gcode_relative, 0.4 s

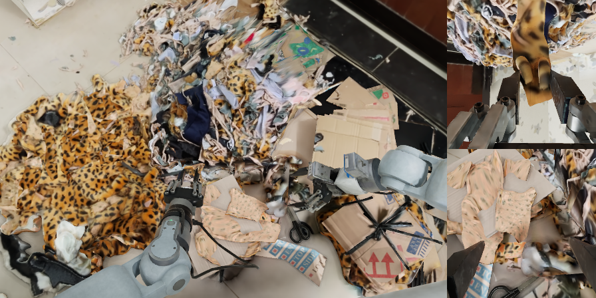R 357 -151 202, 19 66 -72, 93 -36 -8, 85. L 443 99 267, 81 -27 -52, 31 95 -2, 27. Camera 119 82 1181, 37 -8 -93, -20 -98 0

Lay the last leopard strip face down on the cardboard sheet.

T1 G91 G1 X0.0 Y0.0 Z0.0 A0.0 B0.0 C0.0 S86.5
T2 G91 G1 X-22.1 Y8.1 Z-38.7 A-0.1 B-0.2 C-0.5 S13.9
